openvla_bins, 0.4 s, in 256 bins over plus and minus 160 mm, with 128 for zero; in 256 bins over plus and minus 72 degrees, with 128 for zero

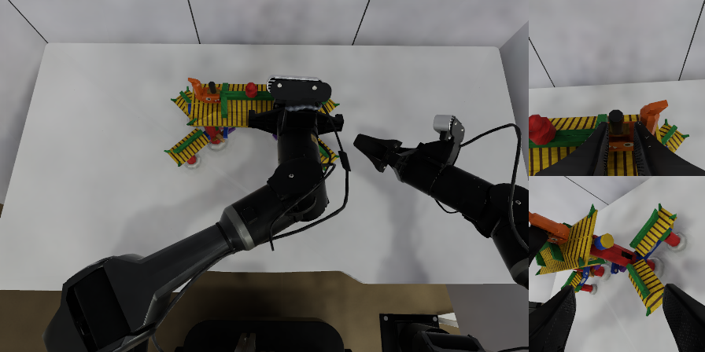R 188 -54 593, -65 -48 60, 64 8 76, 68. L 48 -135 570, 0 -70 72, 100 4 3, 19. Camera 750, 0 -29 -96

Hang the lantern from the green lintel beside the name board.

128 128 128 128 128 128 176 122 157 124 115 131 143 71
